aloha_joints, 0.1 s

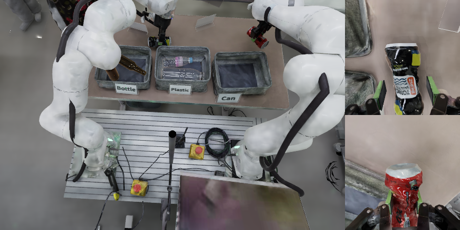R joints 7 5 -7 -117 2 121 -35, 563 -411 131, 0 0 -100, 59 -81 0, 41. L joints -20 38 -12 -78 12 101 -126, 591 110 43, -18 19 -96, 98 7 -17, 71. Camera -202 4 1004, 33 1 -94, 6 -100 1
[-0.352, 0.670, -0.214, -1.356, 0.217, 1.756, -2.194, 0.82, 0.123, 0.080, -0.129, -2.040, 0.028, 2.109, -0.608, 0.47]

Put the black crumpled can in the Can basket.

[-0.351, 0.666, -0.208, -1.404, 0.218, 1.804, -2.201, 0.78, 0.136, -0.125, -0.121, -2.262, -0.010, 2.135, -0.560, 0.02]
